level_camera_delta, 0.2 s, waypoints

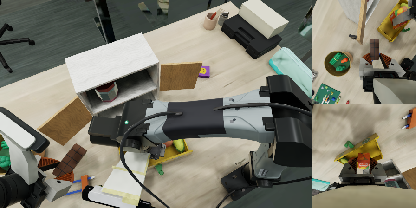R -37 590 155, 2 99 13, -98 -1 21, 49. L -255 536 74, 25 89 37, 83 0 -56, 42. Camera 659, 0 89 46, 100 0 0

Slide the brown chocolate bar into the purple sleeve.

R502530498499499500498 L499500499500499500484
